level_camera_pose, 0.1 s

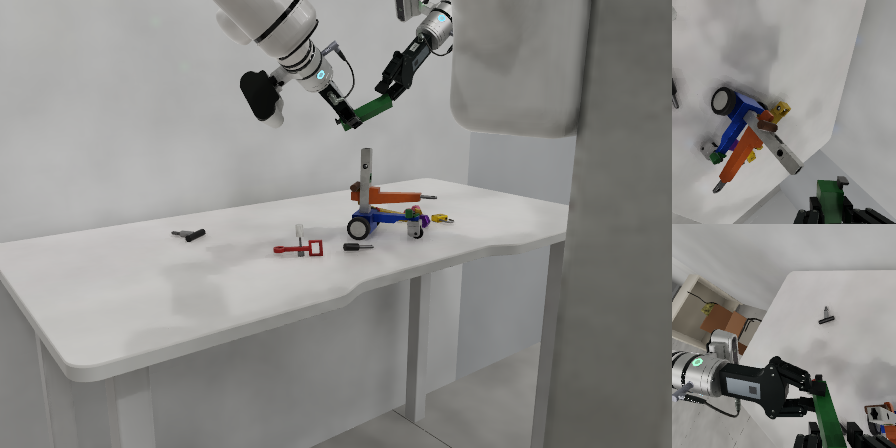R 88 47 1113, -61 69 -41, 20 62 75, 30. L 29 88 1087, 43 50 75, -43 -62 66, 21. Camera 318, 0 26 97, 100 0 0
R522512528439569459520562575030 L507522522543550575457438566021

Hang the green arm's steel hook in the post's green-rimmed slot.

R522512528439568459520562575031 L507522522543550575457438566000
